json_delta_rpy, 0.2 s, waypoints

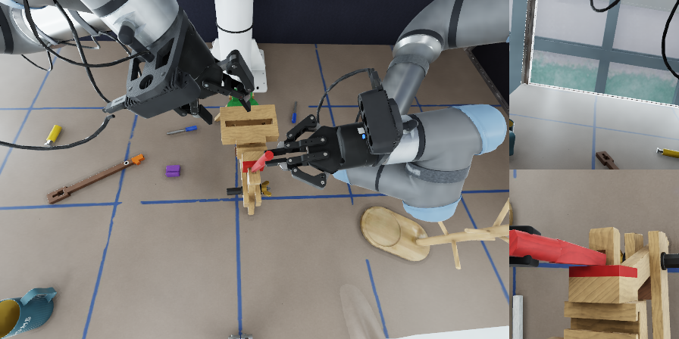R 546 -12 383, 0 44 -90, -1 -90 -44, 78. L 632 63 365, -2 -96 -29, -99 -3 15, 15. Camera 807 5 703, -41 7 -91, 6 100 5

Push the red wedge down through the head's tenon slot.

{"right": {"position": {"x": 0.1, "y": 0.1, "z": 0.3}}, "left": {"position": {"x": 1.7, "y": -3.7, "z": 1.9}, "rotation": {"roll": 5.7, "pitch": 0.2, "yaw": -0.1}, "grip": 0.00}}
